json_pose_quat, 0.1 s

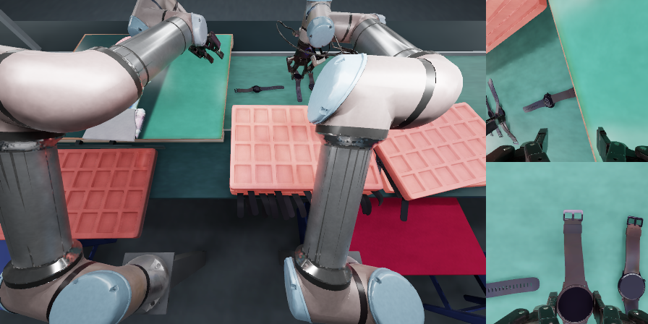R 831 -269 51, -1 -4 -100, 0 -100 4, 42. L 826 107 148, 8 -59 -80, 33 77 -54, 58. Camera 120 0 649, 40 0 -91, -1 -100 0
{"right": {"position": [0.831, -0.269, 0.051], "rotation": [0.021, 1.000, 0.000, -0.007], "gripper": 0.042}, "left": {"position": [0.826, 0.107, 0.148], "rotation": [0.088, 0.145, 0.938, -0.303], "gripper": 0.058}}

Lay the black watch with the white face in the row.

{"right": {"position": [0.831, -0.268, 0.044], "rotation": [0.021, 1.000, 0.000, -0.008], "gripper": 0.002}, "left": {"position": [0.825, 0.091, 0.139], "rotation": [0.082, 0.197, 0.936, -0.279]}}
